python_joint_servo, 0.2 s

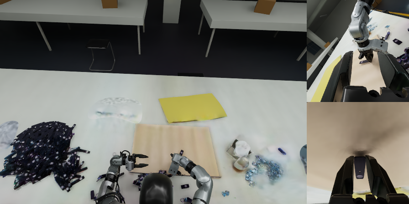R joints -85 -39 81 27 -35 -14 61, 367 -126 23, 33 -15 -93, 43 90 0, 17. L joints -42 46 -21 27 -40 -48 -77, 284 72 177, 6 -100 0, -74 -5 -67, 37. Camera -101 22 1073, 68 4 -73, 8 -100 2
right.servo_j([-1.479, -0.678, 1.422, 0.473, -0.614, -0.251, 1.067])
right.gripper.move(0.017)
left.servo_j([-0.736, 0.795, -0.369, 0.469, -0.703, -0.839, -1.349])
left.gripper.move(0.037)

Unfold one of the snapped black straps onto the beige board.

right.servo_j([-1.472, -0.680, 1.431, 0.478, -0.624, -0.244, 1.060])
right.gripper.move(0.000)
left.gripper.move(0.038)
